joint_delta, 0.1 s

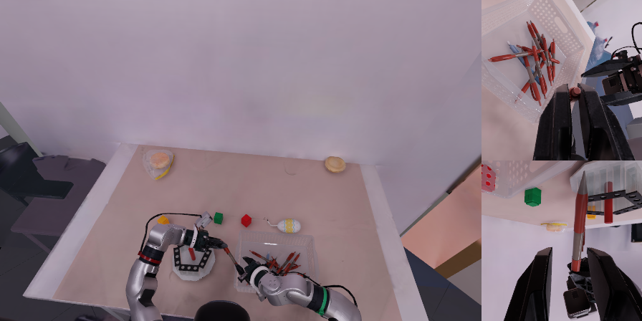R joints -73 -68 44 -39 -61 -42 43, 277 -21 172, 61 56 -56, -69 72 -3, 28. L joints -77 51 -36 29 -75 74 -55, 323 39 192, 1 -93 -35, -62 -29 73, 7. Camera -46 -31 991, 68 3 -73, 6 -100 1

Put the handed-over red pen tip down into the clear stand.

R472486506512653528587503 L449541452511573479428493
